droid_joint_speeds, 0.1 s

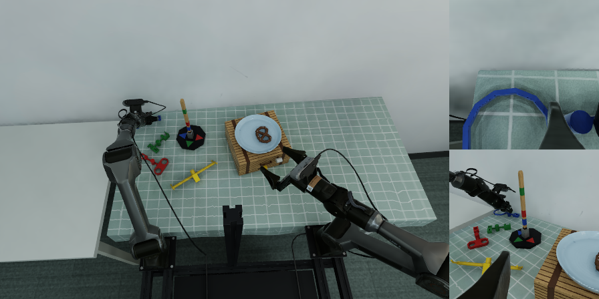R joints 42 42 -18 -1 -10 1, 204 -115 264, 75 64 -13, 64 -76 -8, 100. L joints 13 135 -96 -32 17 38, 582 383 36, 69 -3 -73, -3 -100 1, 31. Camera -155 49 981, 50 -1 -87, -7 -100 -2

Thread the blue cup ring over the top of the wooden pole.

[0.00, 0.00, 0.00, 0.00, 0.00, 0.00, 0.00, 0.00, 0.00, 0.00, 0.00, 0.00, 0.00, 0.68]
